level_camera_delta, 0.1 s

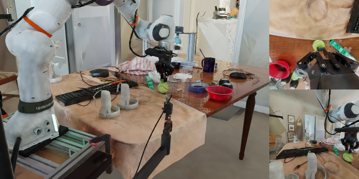R 165 412 1320, -1 100 1, -65 -1 76, 19. Camera 492, 0 34 94, 100 0 0

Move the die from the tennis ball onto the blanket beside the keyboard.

R497501496499500499481
